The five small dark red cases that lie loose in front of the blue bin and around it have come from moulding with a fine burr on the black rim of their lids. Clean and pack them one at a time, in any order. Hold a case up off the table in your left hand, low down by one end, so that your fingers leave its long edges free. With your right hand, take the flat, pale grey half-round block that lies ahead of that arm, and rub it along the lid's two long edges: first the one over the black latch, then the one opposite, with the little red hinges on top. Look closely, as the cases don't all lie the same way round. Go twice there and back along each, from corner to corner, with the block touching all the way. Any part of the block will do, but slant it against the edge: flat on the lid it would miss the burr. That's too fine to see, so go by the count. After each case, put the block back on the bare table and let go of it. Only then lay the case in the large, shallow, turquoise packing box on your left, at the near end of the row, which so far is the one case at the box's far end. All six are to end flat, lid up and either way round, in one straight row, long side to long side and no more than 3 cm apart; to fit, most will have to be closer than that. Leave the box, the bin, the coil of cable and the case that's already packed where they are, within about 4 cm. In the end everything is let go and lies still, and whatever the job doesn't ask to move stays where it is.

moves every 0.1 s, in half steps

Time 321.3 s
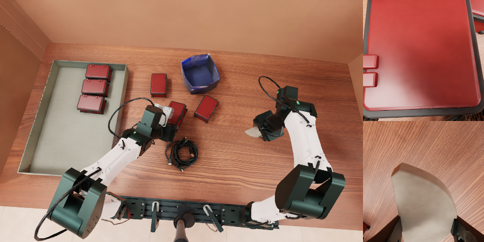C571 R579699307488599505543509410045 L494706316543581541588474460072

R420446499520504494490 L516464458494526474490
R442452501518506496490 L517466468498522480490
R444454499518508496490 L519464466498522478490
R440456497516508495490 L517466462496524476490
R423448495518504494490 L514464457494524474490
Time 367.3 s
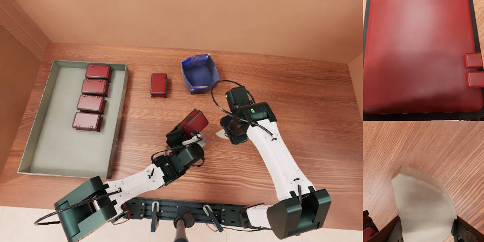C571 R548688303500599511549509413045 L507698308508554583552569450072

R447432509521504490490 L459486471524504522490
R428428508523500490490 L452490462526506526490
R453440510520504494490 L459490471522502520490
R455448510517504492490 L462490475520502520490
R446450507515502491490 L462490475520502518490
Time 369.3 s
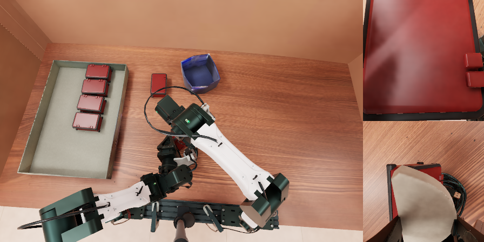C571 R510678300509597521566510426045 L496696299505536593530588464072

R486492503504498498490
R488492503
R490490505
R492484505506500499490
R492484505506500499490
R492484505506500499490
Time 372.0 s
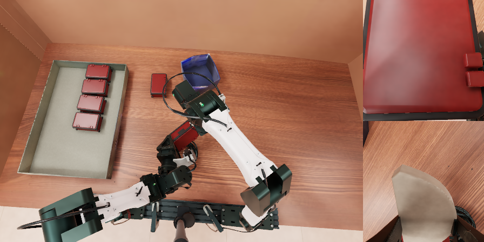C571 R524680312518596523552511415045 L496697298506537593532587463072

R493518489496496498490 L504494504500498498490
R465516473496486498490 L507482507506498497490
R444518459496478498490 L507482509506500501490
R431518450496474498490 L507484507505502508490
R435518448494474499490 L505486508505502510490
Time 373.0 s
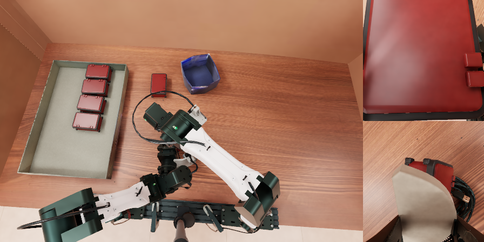C571 R505679301514594530571511430045 L496697298505536593522591464072

R505520493490502503490 L506494503500500502490
R529520513490510503490 L513482509505496488490
R553520529490520503490 L513482509505496484490
R570520540490526503490 L511486507502494482490
R572520538492524501490 L504492504499494486490
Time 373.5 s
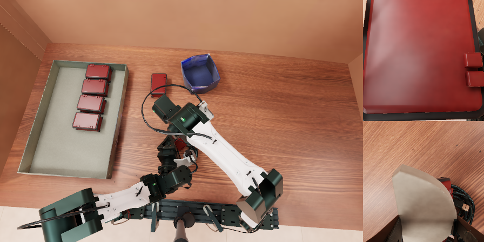C571 R512680306516595527564511424045 L496697298506535593526590464072

R573520536492524501490 L504494504499492484490
R575520533492524501490 L504494504499492484490
R573520530492524501490 L506494503499494484490
R550520518492516501490 L506498501497496490490
R529520505494508501490 L504504500495498494490
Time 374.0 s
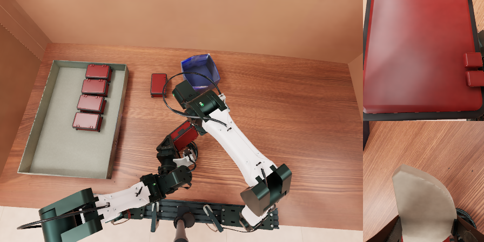C571 R524680313519595524551511415045 L496697298505537593532588463072

R489518485494494501490 L507492505502498496490
R459516470494484501490 L509478509508498495490
R440516455494478501490 L509480509506500501490
R423518443492472503490 L507484507505502508490
R410522432487470507490 L511484507505504508490
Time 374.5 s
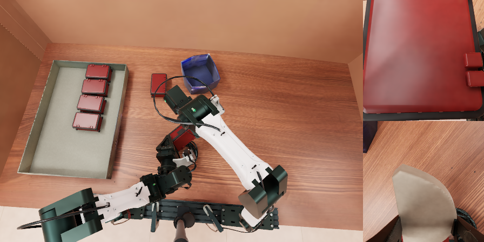C571 R517679310520594529559512420045 L495697298504536593530589465072

R407524422485468509490 L511486507503506510490
R428520432488472505490 L509490505503506512490
R445520441490476501490 L509490505501506512490
R468518459490484501490 L506498503499506512490
R486518473490492501490 L506504499495506512490
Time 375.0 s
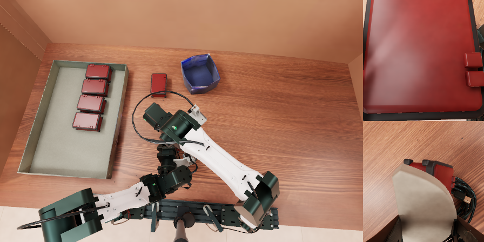C571 R505680301515594530570512430045 L495697298504535593523591465072

R502494480490498505490 L508502501486504499490
R519470488493502507490 L510496503478502484490
R526456500495506509490 L521484506481500472490
R540444519503512514490 L523480510479498464490
R559444529507518515490 L519486508475498464490
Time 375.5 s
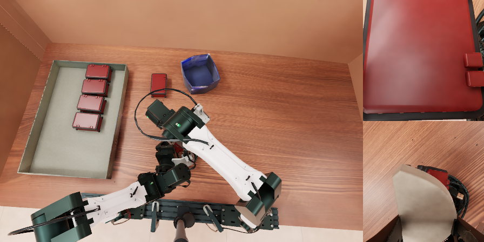C571 R508676301515595527568510427045 L494699297507547588525585453072

R569448528509520513490 L519488508473496464490
R574452518509520513490 L523486508468496459490
R577460509507520511490 L523486506464498455490
R562494498510520521490 L522486504462498451490
R541528492513518533490 L526486502460498451490
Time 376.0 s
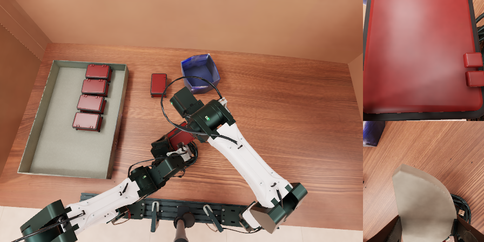C571 R521670307510594534555524420045 L493699297514563577542566438072

R523532486508512527490 L530488501458500452490
R516520480500506518490 L530486501458500452490
R509508485497504510490 L530484499458502452490
R507504489497502508490 L530482497458502452490
R507500491499502506490 L530482497458502452490
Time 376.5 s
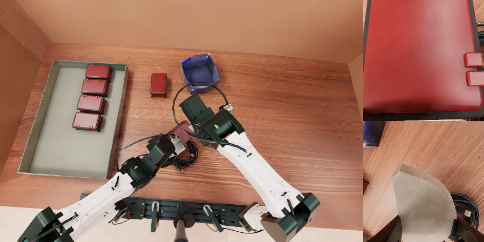C571 R522673305504593536550529418045 L494700297528576559558536427072

R509500491499502506490 L532480495457502450490
R505500493 L532478495455504450490
R504500496 L530480495456504452490
L530480495456506452490
L530484493456506454490
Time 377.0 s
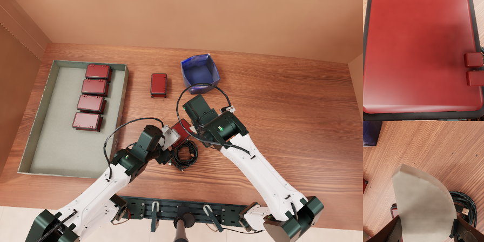C571 R523673304502594535548530418045 L494700297546579540565500424072

R486500497500496500490 L529482491454506452490
R471500495500492500490 L528480494456506452490
R453504492500486500490 L526476496460504453490
R439508489500482500490 L526476496464506459490
R437510492500482500490 L524474496471506464490
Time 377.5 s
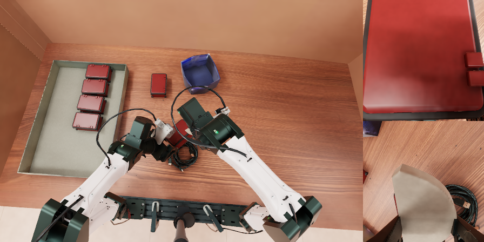C571 R518674302499594535553530421045 L496700295563575521563467430072

R447512497500486498490 L520474500477506470490
R456512498500490498490 L516476503479504472490
R462512499502490500490 L514476505480502474490
R464512501502492500490 L514478505480502476490
R470516499500492498490 L512478505482502478490
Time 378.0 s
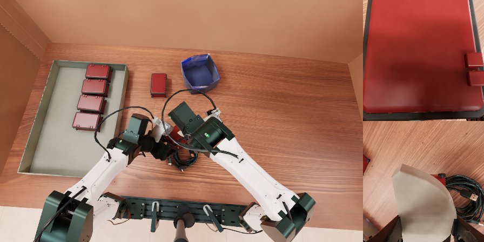C571 R512675301496593537557532424045 L497700294571569513559452435072

R474522496498492496490 L512478505484502477490
R478524496497494494490 L510478505486502479490
R481528494495494494490 L511478507486504479490
R483532493495494494490 L509480509484502479490
R485530493495496494490 L509480509488502481490
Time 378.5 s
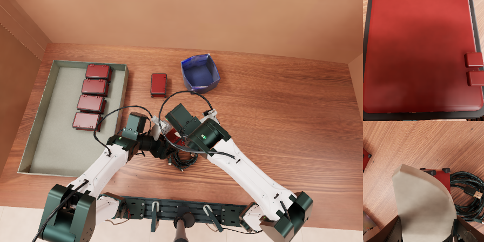C571 R509676301495593537558533426045 L497700294576565507555442440072

R487526493495496494490 L509478507493502485490
R490520495495496494490 L509478507495504486490
R490520497495496494490 L507480509497502488490
R490520497495496494490 L507482511497502490490
R490520497497496494490 L505482512497502490490
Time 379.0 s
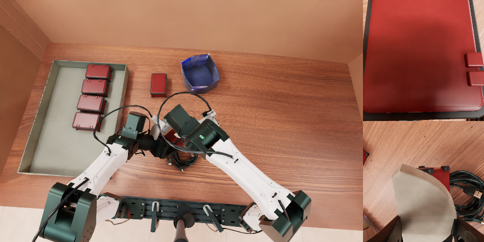C571 R509677301495593536559532426045 L498698294578563506553439441072

R492516497497496494490 L505486508497502492490
R496508498 L504490502499502494490
L502496500
hold
hold
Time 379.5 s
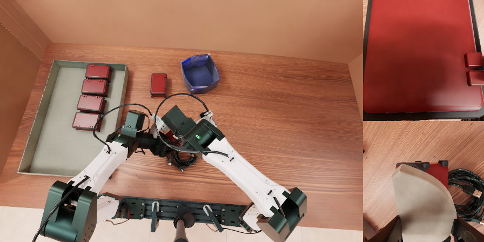C571 R508679300496594535560530426045 L498697295580560505551437441072

hold
hold
hold
hold
hold
R487516487498496498490 L500500502492494501490
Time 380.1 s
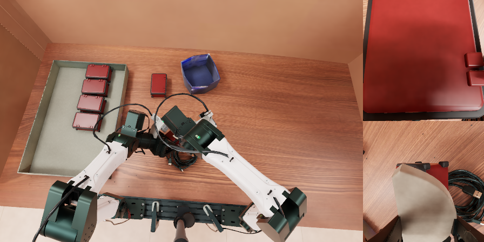C571 R508679300496594535560530426045 L498697295580560505551437441072

R472534474496492498490 L500498502484488499490
R495532492496502498490 L500498502488490499490
R530524519496514498490 L500500500492494501490
R557520535494524499490 L502496500502500500490
R578518547496530498490 L502494500508504499490
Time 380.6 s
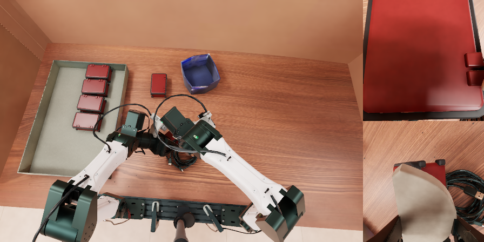C571 R509682302498594535559530425045 L498697295579561505553435445072

R578516547496530498490 L502494498510506499490
R578512543498530498490 L502494498512510499490
R580510543498530500490 L502494498514510499490
R576510537498528500490 L502494498514510499490
R554508523498520500490 L498500498508506503490
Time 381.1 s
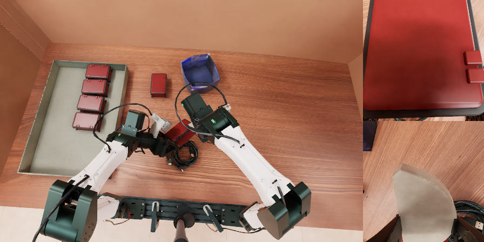C571 R524682311504594534544529415045 L498698295579561505552439439072

R529508511498512500490 L496504496505504506490
R489508491498500500490 L502496498500500500490
R462508477498490500490 L508488499499500492490
R442506463500482500490 L508488499495496492490
R423508449496474502490 L508488499491494493490
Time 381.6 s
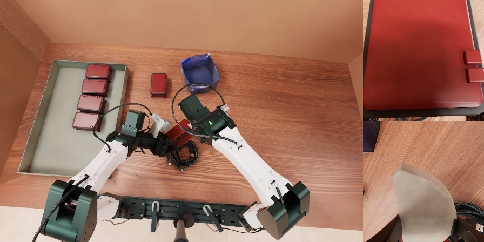C571 R520682309506593537549529418045 L498698295578562505552439440072

R421510445494474505490 L508488497487492493490
R424510440493476507490 L506490495487492493490
R426510438493474507490 L506490497485492493490
R434510440493476507490 L506492497488492495490
R454512454490484505490 L502496498490492497490
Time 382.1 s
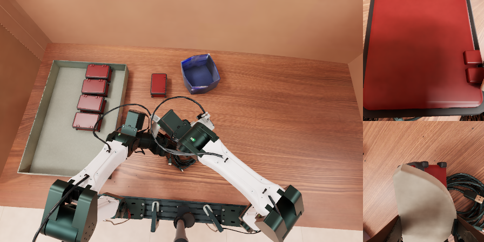C571 R506682300500592538562530428045 L498698295578562505555435447072

R473512468491492507490 L498500498492492501490
R503512494491504507490 L504492498500500496490
R529512515490514505490 L510484499507506491490
R553512531490522505490 L510484499509508493490
R572510546492528505490 L508486497513510493490
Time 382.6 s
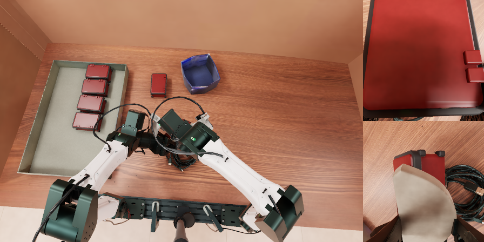C571 R507683300496594534560529425045 L498698296578562505555435447072

R587508554498532498490 L508486495514512495490
R595508556501534494490 L506488495516512495490
R586508543500530496490 L504492498516510499490
R577510535498528498490 L502494498514510499490
R558508525498520498490 L498500496510506503490
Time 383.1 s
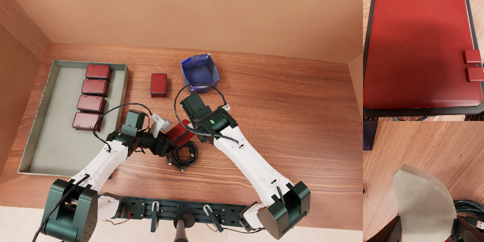C571 R523683311504594534544529415045 L498697295579561505551439440072

R533508511498512500490 L496504496507502505490
R493508491498498500490 L502494498502500500490
R464508475498488500490 L508486497499500492490
R442508461498480500490 L508486497495498492490
R425508448496474502490 L508486495491494493490
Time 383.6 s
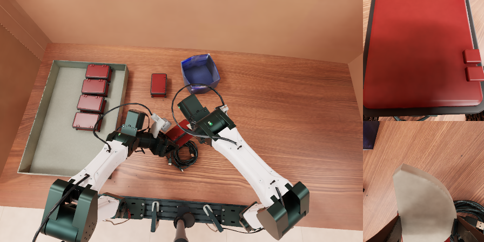C571 R519683309504593536549530418045 L498698296579561505551439440072

R427510446494474503490 L508486495489494491490
R429510442494474505490 L508486495487492493490
R428510436492474505490 L506488495485492493490
R432510438492476505490 L506488495487492493490
R452510452491482507490 L504492498492492497490
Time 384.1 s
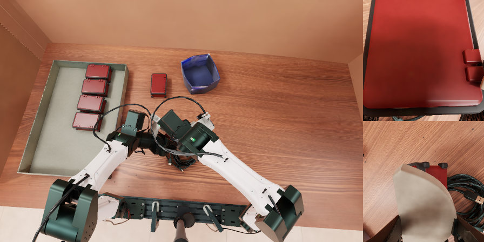C571 R507682300500592539562530428045 L498698295578562505555435448072

R471512466489490507490 L500498498494494501490
R497488484489498507490 L502496498
R516462499490506505490 L502494498502500498490
R519450506493508507490 L502494498
R527444528497514510490 L502494498
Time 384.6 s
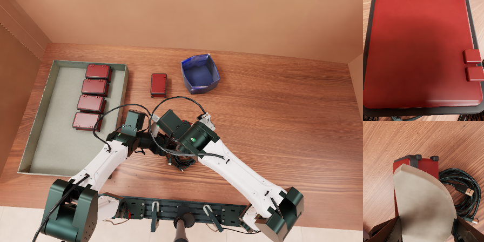C571 R508678298501594534562526426045 L498698295579562504555434449072

R542448540499520510490 L502494498
R552452548501524508490 L502494500
R543470534499516508490 L498494498502498500490
R534488519499510508490 L496492496502494502490
R547506508495506507490 L484494497505486508490
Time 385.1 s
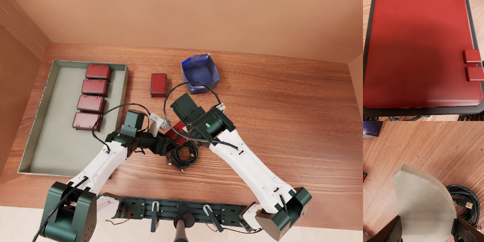C571 R518673305504594533552526419045 L498696296579561507555435448072

R565518504492506505490 L472500497505480514490
R564516500493504507490 L467512491500478518490
R566512498495504509490 L461520491498474520490
R568512498495502509490 L457524492496470522490
R578518497493504507490 L451526492498468524490
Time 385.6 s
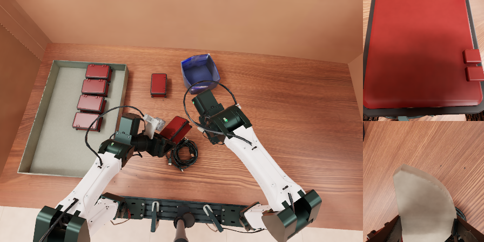C571 R533680306507596527547521414045 L493693296573565520565442451072

R556512497497500506490 L459526494496474522490
R554512497497500508490 L457528494496472522490
R560514499497500508490 L455528492496470524490
R576518499495504507490 L451526490498468524490
R556512497497500506490 L459526492498474522490
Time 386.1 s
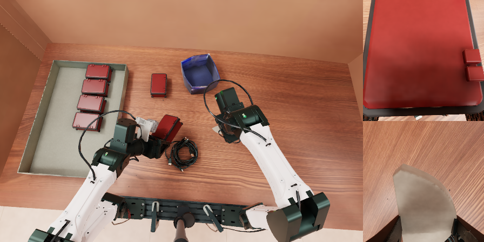C571 R547685307508597522543516411045 L486692297562571534578451460072

R554512497497500508490 L459528492496474522490
R560514499497500508490 L455528492496472524490
R574518499495504507490 L453526490498470526490
R554512499497500506490 L461526491498474522490
R552516501497500506490 L459528492498472522490
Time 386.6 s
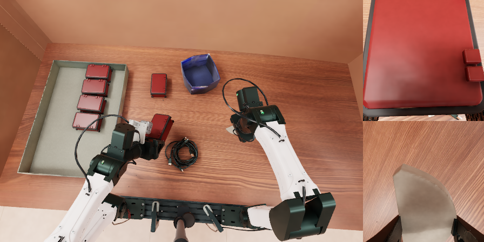C571 R560689308509598518540513409045 L480692297549575544587460471072

R558524501495500507490 L453530490498470524490
R572532502493502507490 L449526490498468526490
R554530499493500507490 L455524494498472522490
R552530499493500507490 L455526494500472522490
R558532501493502507490 L451524492500470524490
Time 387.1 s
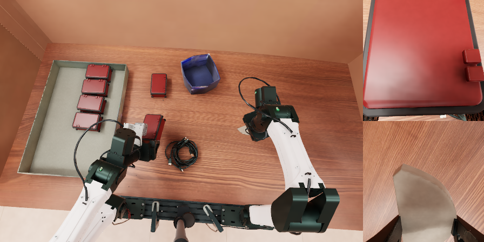C571 R574694309509599513537509407045 L475691296535578552593469483072

R572536502493504507490 L447524491500466526490
R554528501495502507490 L453524494500472524490
R553526503495500507490 L451524494500470524490
R561526505495502507490 L447524493500468526490
R575530509494504505490 L443522493502466528490
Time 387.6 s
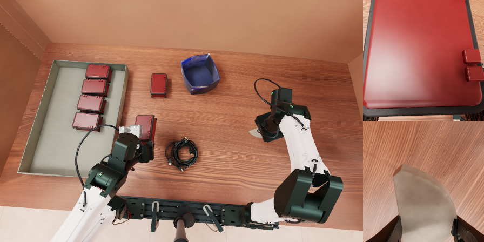C571 R588702307509600504532501405045 L469691296520579558598479496072

R558516515 L449520494502470524490
R558512521504500504490 L445520495502468526490
R560514523504502504490 L443520493502466528490
R564518520502504504490 L443518493502466528490
R550516518 L447516495502470524490
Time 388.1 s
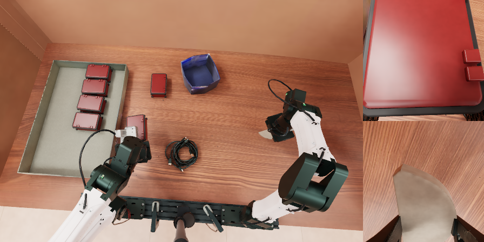C571 R599709308508600500530497405045 L462692295503579561599489510072

R536514519504500502490 L449514494504472524490
R528512520506500501490 L453512494504474522490
R526512516506502501490 L457514494502476522490
R525510514506502501490 L459514494502478520490
R523508512504504502490 L463514493502482520490
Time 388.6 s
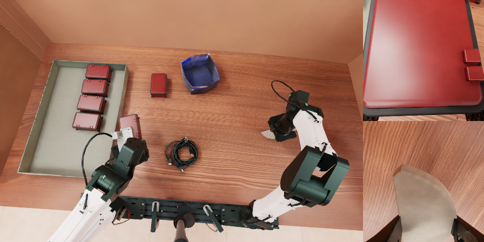C571 R604713309508600499530497405045 L458691295491577563598494520072

R519506510 L465514493502484518490
R515506511 L467514493500484518490
R515506515508502501490 L467516493498484518490
R513508513506502501490 L469516493500486518490
R510506505 L473512494499488516490
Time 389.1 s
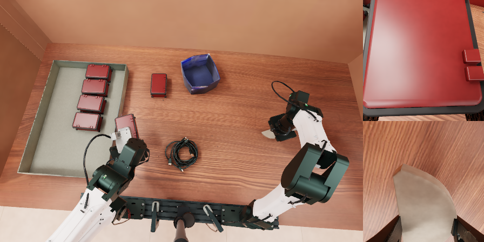C571 R605715310508600500530497405045 L455691295485576564597498526072

R506504503 L475512494499490516490
R508498503 L479512494499492514490
R508498503 L479512494499494514490
R508498503 L481512494499494512490
R508498503 L481512494497494512490
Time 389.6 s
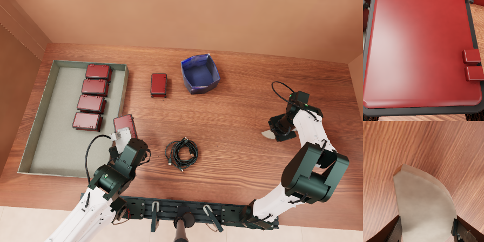C571 R605716310508600499529497404045 L454691295481575563596501528072

R505498506 L488510495499496508490
R501498506 L492504497
R499498506 L496504498
R498498504
R500498504
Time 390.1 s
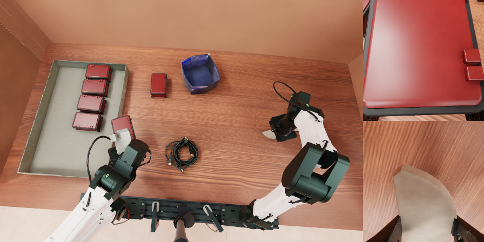C571 R606716310507600500529498404045 L452692295477575563596504529072

R500498504
hold
hold
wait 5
R500504500 L496500500500496498490
R500508500500500504490 L492500501500492498490
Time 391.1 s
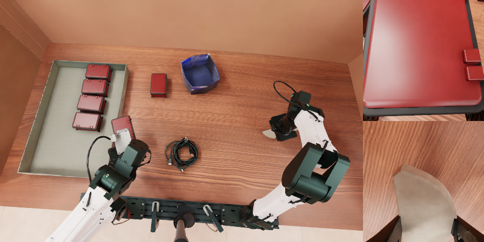C571 R606716311507600501529499404045 L452693295477575562595504529072

R500518498497500508490 L476502504498480498490
R502526496495500514490 L462500505498470496490
R500530496494500519490 L445498509500458496490
R498530496494500521490 L439490511502450496490
R494524497495500516490 L435484516504446496490
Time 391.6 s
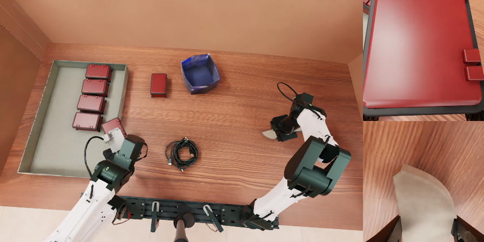C571 R608721311499600499527499404045 L443697294465578552587506549072

R491516495497498512490 L434478520506444495490
R491506495497498508490 L434476522508444495490
R491504495497498506490 L434476520508444497490
R491504495496498504526 L433478518508446497490
R490504495498500504526 L431478518508444497490
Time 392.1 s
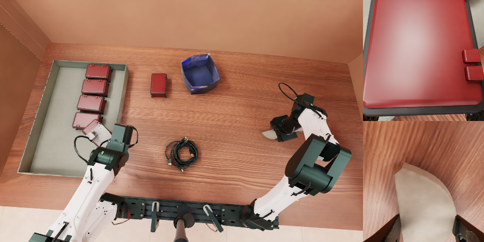C571 R607722311496600498528500404058 L430697296451580535564505577072

R491504495498500504522 L431478518506444497490
R491504495 L431478518506444497490
R493496493 L431480518506446499490
R495490494 L431480518506446499490
R498474496496500504500 L437486518506450501490
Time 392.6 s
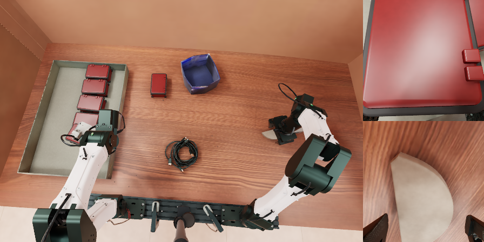C571 R606722310493600496528498404070 L417697297444582514533506594072

R500460502499500506500 L445492517508456501490
R505462510 L461492514506468501490
R507468507505500506500 L471494511506478503490
R504470504503500508500 L479494512506484503490
R505470506503500508500 L481496508504488504490
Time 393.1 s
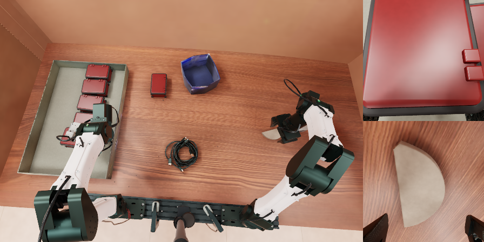C571 R606715309488599494528498404070 L412700298443582505517506598072

R505476508503498506500 L481496510504490504490
R502480504503498506500 L483496512504492504490
R502488504 L485494509504492504490
R504488504501500506500 L487498509504494504490
R504484504501500506500 L487500507504496504490
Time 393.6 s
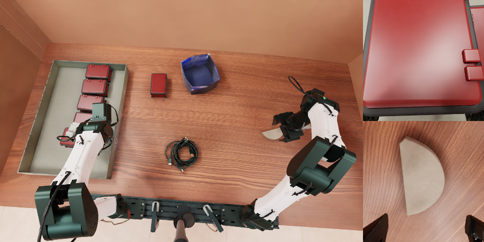C571 R606712310484598494528499404070 L411701299443582505515504599072

R504488504 L488502503502496504490
R504492504 L490502497
R502496502 L490502495496496504490
R502496502 L490500495496496504490
R504496502 L490498495
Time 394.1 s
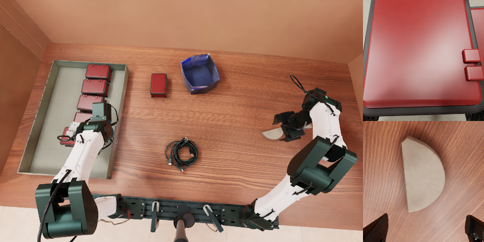C571 R606711310482598494529500404070 L410702299443582505514504599072

R504496502 L492496497
L494496499
L496498498
hold
hold
